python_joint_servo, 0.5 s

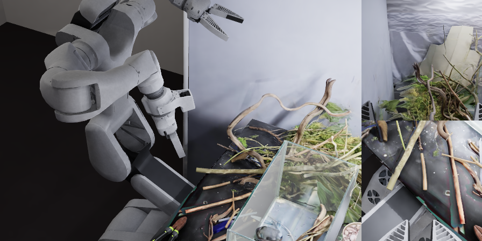R joints 44 -56 -121 -158 160 -27 -60, 21 -64 180, 24 17 -96, 65 -76 2, 25. L joints 140 9 -138 -168 -139 64 2, 18 333 408, 93 0 -36, 0 -100 0, 119. Base. Camera 593 -1174 1311, -35 69 -63, 89 46 0
right.servo_j([0.772, -0.986, -2.112, -2.749, 2.785, -0.480, -1.054])
right.gripper.move(0.025)
left.servo_j([2.448, 0.156, -2.412, -2.933, -2.428, 1.117, 0.034])
left.gripper.move(0.119)
base.move(0.000, 0.000, 0.000)

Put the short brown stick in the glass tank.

right.gripper.move(0.026)
base.move(0.024, 0.002, 0.000)
